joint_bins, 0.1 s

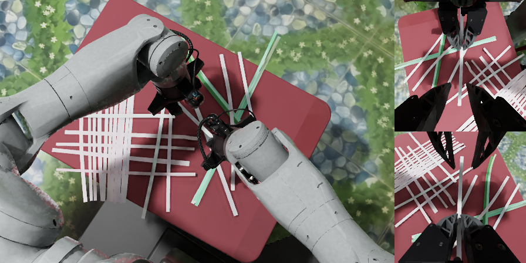R joints -50 -79 -1 -68 32 37 13, 311 111 80, 7 41 -91, 98 -17 -1, 7. L joints 79 -54 -59 -83 36 5 -74, 333 207 116, -4 -26 -96, -99 16 0, 29. Camera 127 36 1172, 16 11 -98, 56 -83 0

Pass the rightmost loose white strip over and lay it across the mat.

128 128 128 128 128 128 128 5 128 128 128 128 128 128 128 97
